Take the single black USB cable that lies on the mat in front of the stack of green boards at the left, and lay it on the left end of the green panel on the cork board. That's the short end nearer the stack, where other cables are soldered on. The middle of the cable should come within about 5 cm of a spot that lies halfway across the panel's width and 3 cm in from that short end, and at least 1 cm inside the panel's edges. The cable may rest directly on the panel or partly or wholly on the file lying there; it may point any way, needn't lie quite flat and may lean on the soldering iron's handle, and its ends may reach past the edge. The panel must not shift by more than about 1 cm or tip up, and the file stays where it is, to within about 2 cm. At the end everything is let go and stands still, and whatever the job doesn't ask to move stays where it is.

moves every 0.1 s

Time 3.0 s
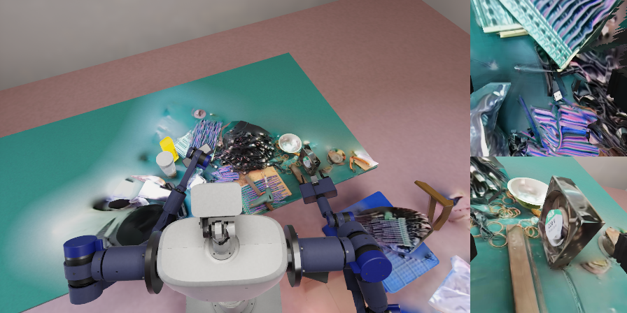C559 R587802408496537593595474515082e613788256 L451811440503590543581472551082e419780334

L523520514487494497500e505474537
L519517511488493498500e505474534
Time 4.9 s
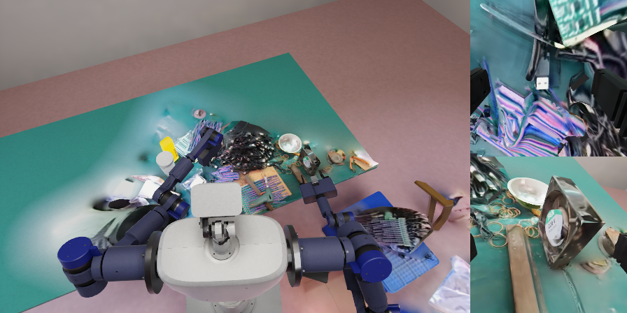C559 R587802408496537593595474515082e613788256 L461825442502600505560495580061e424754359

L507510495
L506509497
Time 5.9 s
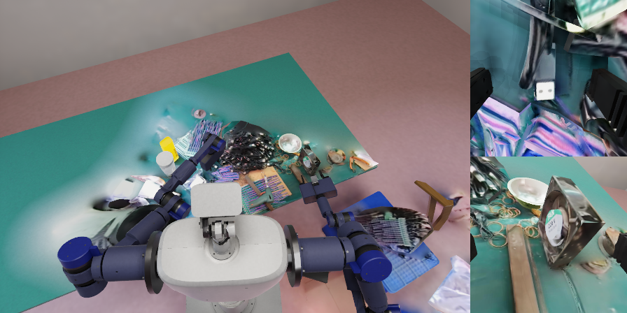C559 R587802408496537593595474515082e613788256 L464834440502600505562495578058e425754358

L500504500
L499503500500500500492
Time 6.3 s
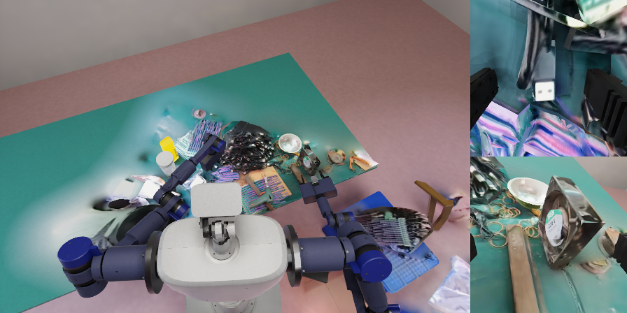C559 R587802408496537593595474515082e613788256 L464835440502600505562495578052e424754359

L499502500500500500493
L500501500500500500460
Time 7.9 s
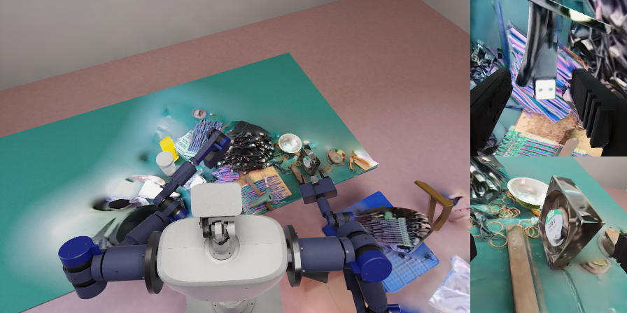C559 R587802408496537593595474515082e613788256 L471814431502600505562494578035e424758356

L505495494
L501499498
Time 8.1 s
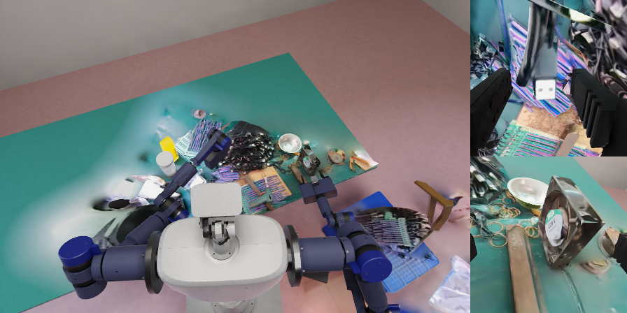C559 R587802408496537593595474515082e613788256 L472813430502600505562494578035e424758355

hold
hold
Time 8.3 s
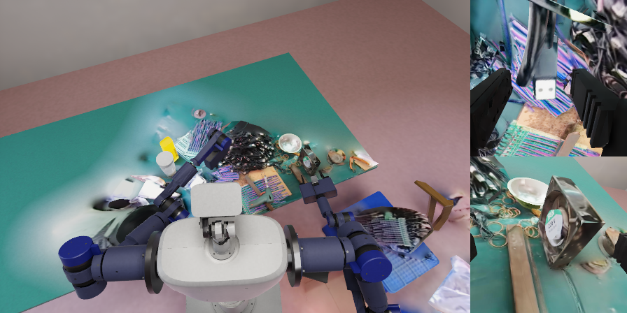C559 R587802408496537593595474515082e613788256 L472813430502600505562495578035e424758355

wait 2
L506502496e503500498
L520507484500499501490e507502493
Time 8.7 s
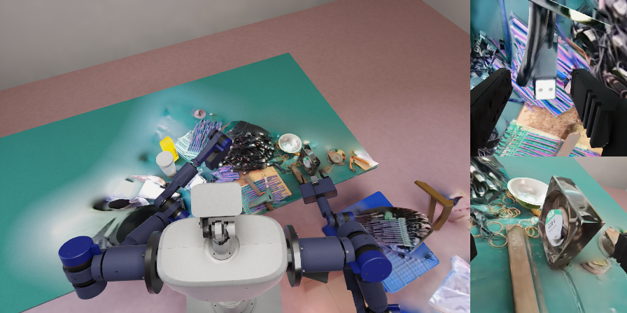C559 R587802408496537593595474515082e613788256 L474813429501600506561495579035e425758354

L536513468e512506486
L549518453e516509480
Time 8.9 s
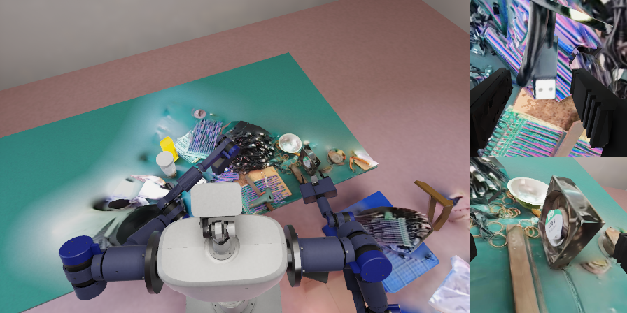C559 R587802408496537593595474515082e613788256 L483817421500600506561495579035e428760351

L556520442e518510476
L556519436e518509475
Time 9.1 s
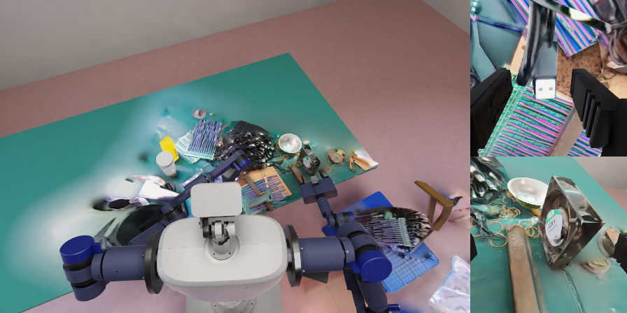C559 R587802408496537593595474515082e613788256 L496821408500600506560495580035e432761346

L550516438e516507476
L539512448500502499490e513505480
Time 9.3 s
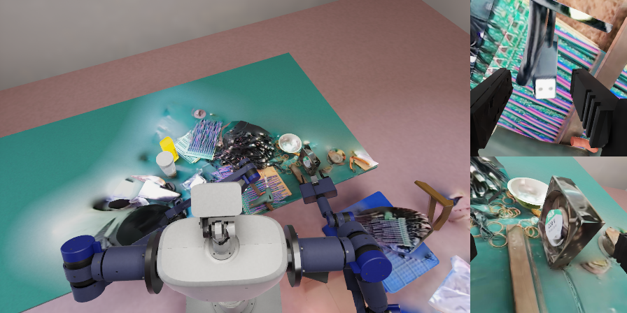C559 R587802408496537593595474515082e613788256 L506824396501600506561495579035e436763342

L524507466e507504487
L508503487e503501495
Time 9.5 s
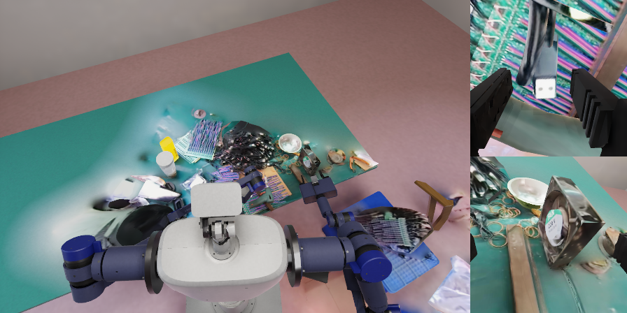C559 R587802408496537593595474515082e613788256 L511825390502600505562495578035e437763339

L501501498
hold
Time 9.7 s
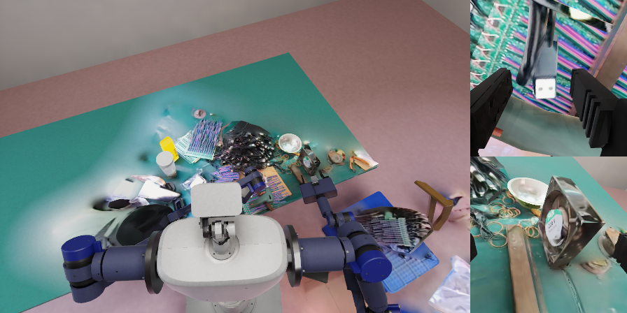C559 R587802408496537593595474515082e613788256 L511825390502600505562495578034e437764339

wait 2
L500503499
L500505498
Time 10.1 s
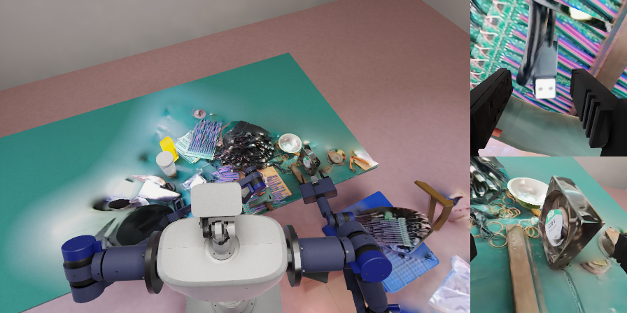C559 R587802408496537593595474515082e613788256 L511826390502600505562494578034e437764339

L500506497
L500506498e494499507
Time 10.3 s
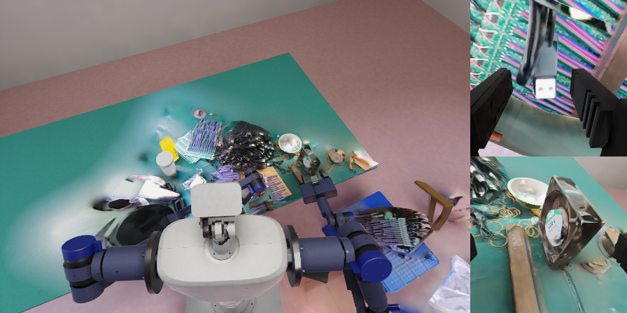C559 R587802408496537593595474515082e613788256 L511827389502600505562495578034e437764339

L500505498e493497510
L499504500
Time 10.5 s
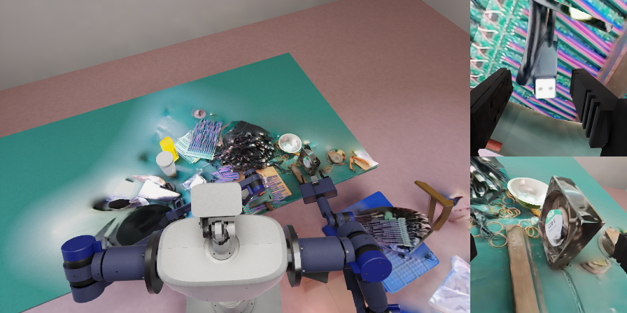C559 R587802408496537593595474515082e613788256 L511829389502600506562495578034e435764341

L499504500
L500504499
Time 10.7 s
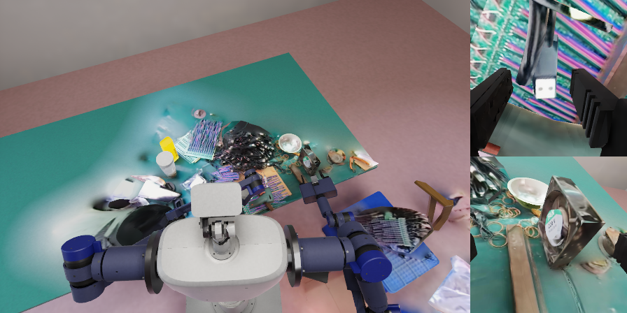C559 R587802408496537593595474515082e613788256 L511829389502600506562494578034e435764341

L500504500
L500504500e495496509
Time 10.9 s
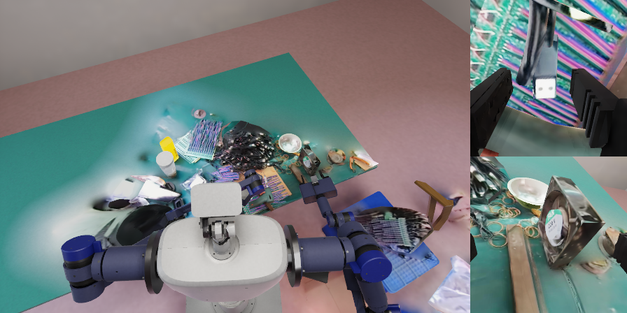C559 R587802408496537593595474515082e613788256 L511830389502600505562495578034e435764341

L500503500e494495511
L499502502
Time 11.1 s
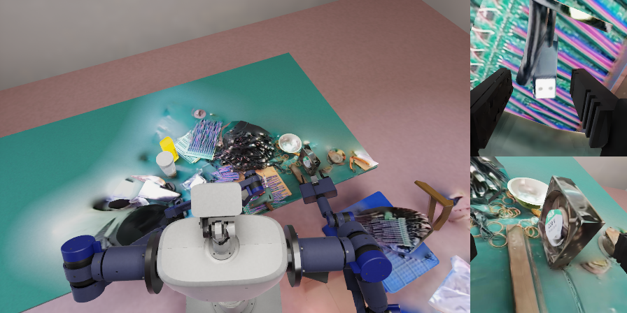C559 R587802408496537593595474515082e613788256 L511831389502600506562495578034e434763343

L500502501
L500503500
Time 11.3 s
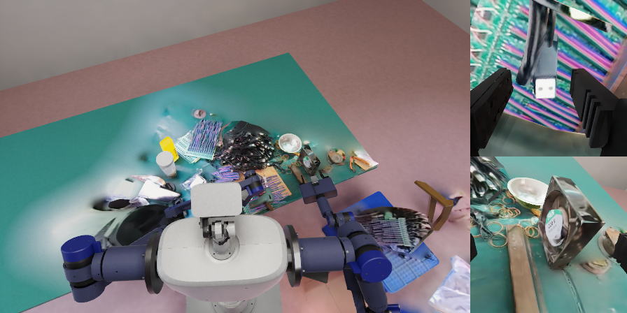C559 R587802408496537593595474515082e613788256 L511831389502600506562494578034e434763343

L500504500
L500504500e497496507
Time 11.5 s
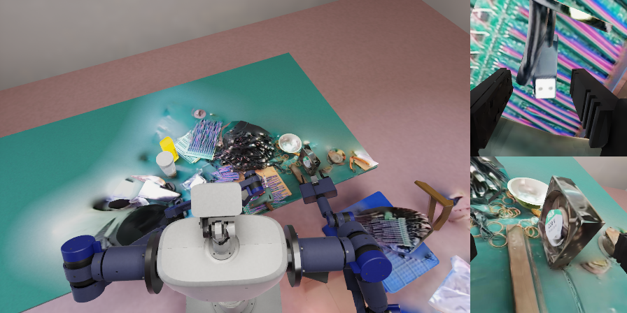C559 R587802408496537593595474515082e613788256 L511832389502600505562495578034e433763344

L500502499e496495509
L499502501
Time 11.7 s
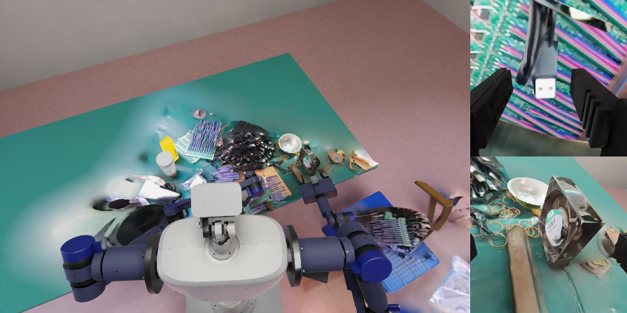C559 R587802408496537593595474515082e613788256 L511833389502600506562494578034e432762345

L500503501
hold
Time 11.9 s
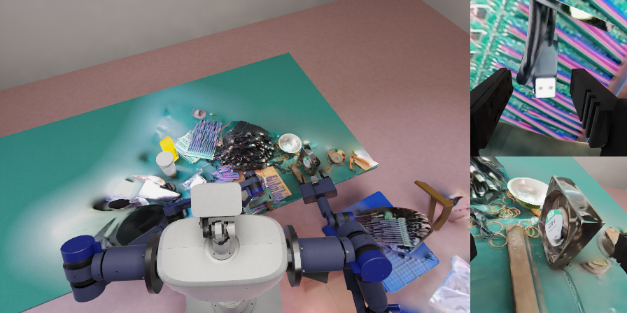C559 R587802408496537593595474515082e613788256 L511833389502600506562494578034e432762345

hold
hold
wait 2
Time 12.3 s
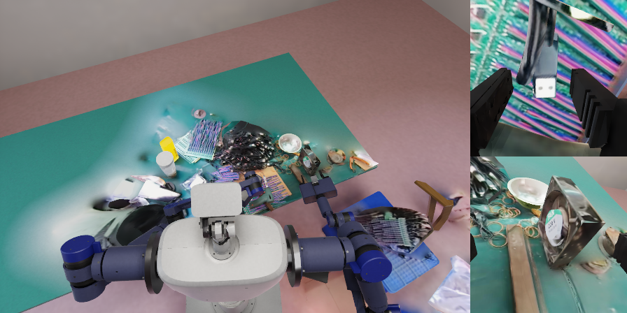C559 R587802408496537593595474515082e613788256 L511833389502600506562494578034e432762345

L500500500500500500514
L500500499500500500513
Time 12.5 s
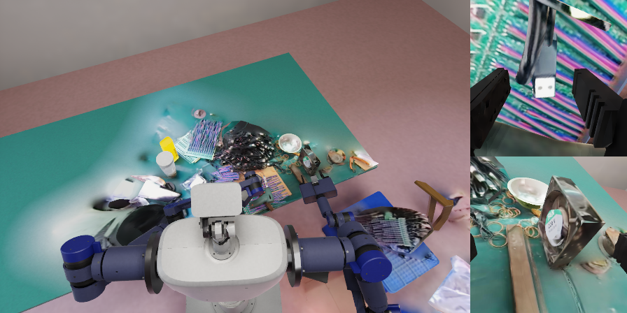C559 R587802408496537593595474515082e613788256 L511833389502600506562494578042e432762345

L500500500500500500509
hold
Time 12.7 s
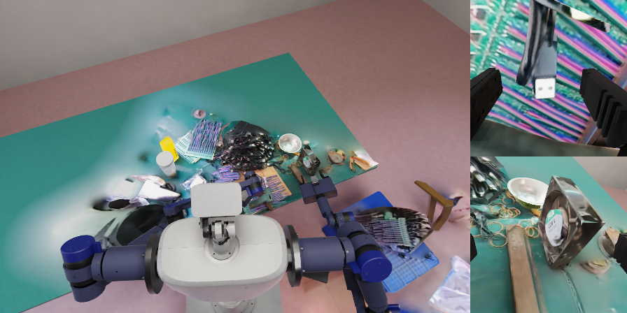C559 R587802408496537593595474515082e613788256 L511833389502600506562494578047e432762345

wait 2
L500493500
L500486500
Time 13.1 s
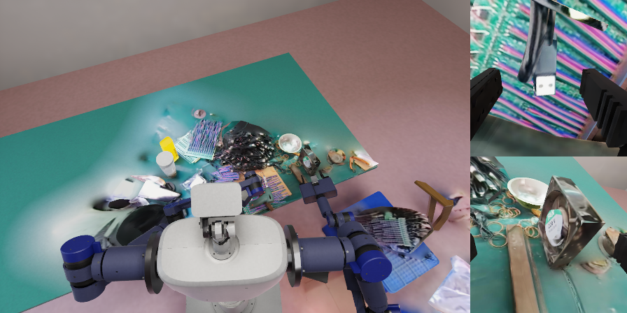C559 R587802408496537593595474515082e613788256 L511831389502600506562494578047e432762346

L499474500
L498464499
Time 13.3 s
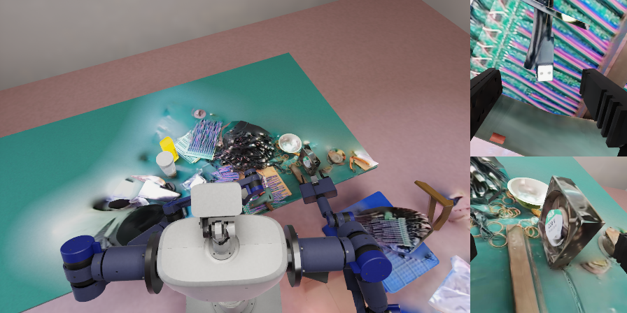C559 R587802408496537593595474515082e613788256 L511825388502600506562494578047e431760347

L494460496500500500525e490490517
L490459493500500500525e487491518
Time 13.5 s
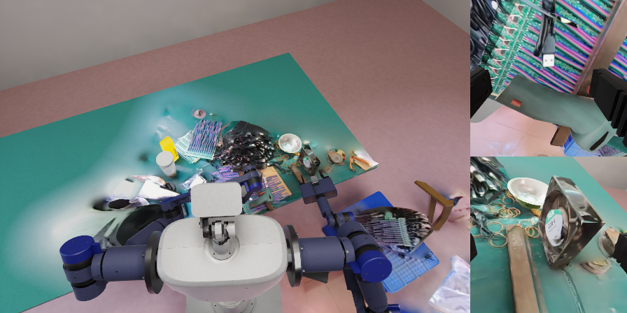C559 R587802408496537593595474515082e613788256 L509816387502600505562495578065e429759350

L488467494500501500523
L489476493500500500511
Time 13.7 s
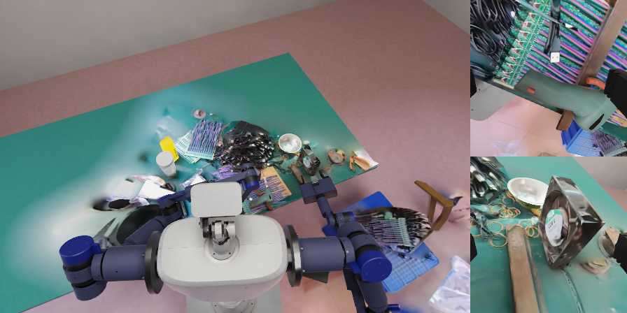C559 R587802408496537593595474515082e613788256 L507809385502600505562495578080e427758352

L492485495
L496491497
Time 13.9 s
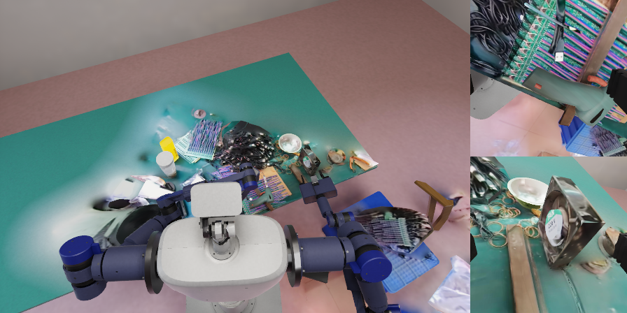C559 R587802408496537593595474515082e613788256 L506807384502600506562494578081e426758353

L498496499e496496506
Le497496505
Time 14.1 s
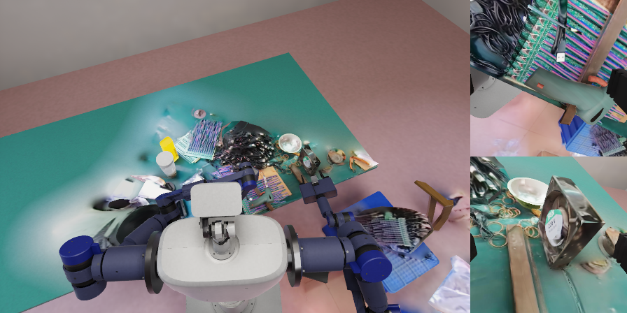C559 R587802408496537593595474515082e613788256 L505806384502600505562495579081e425758354

hold
hold
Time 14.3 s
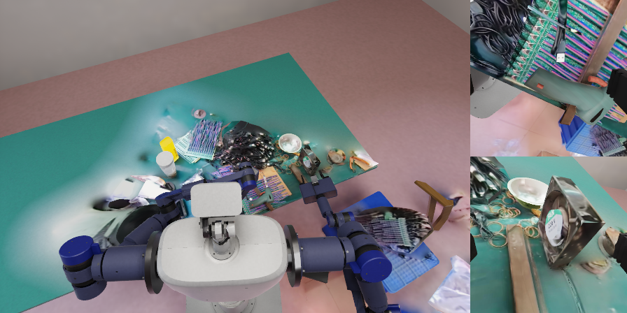C559 R587802408496537593595474515082e613788256 L505806384502600505562495579081e425757354

hold
hold
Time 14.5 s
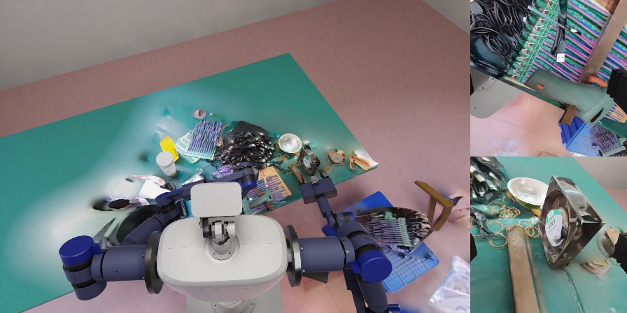C559 R587802408496537593595474515082e613788256 L505806384502600505562495579081e425757354

hold
hold
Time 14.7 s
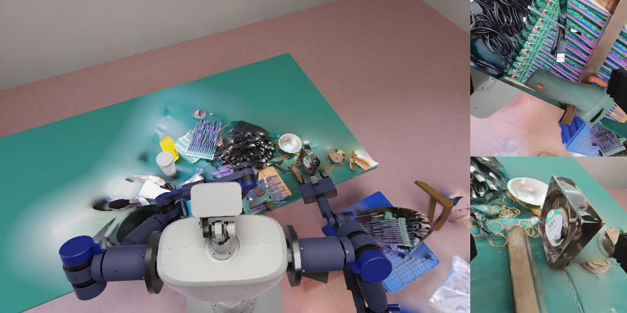C559 R587802408496537593595474515082e613788256 L505806384502600505562495579081e425757354

hold
hold
